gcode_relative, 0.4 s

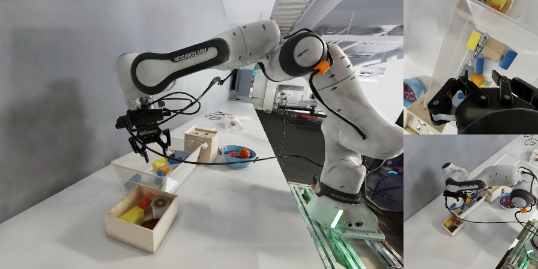R 644 144 104, -25 -7 -97, 88 39 -26, 63. Camera 358 622 366, 24 -93 -28, -96 -27 8

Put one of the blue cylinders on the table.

G91 G1 X-0.5 Y0.3 Z-0.2 A0.0 B-0.2 C0.0 S62.3
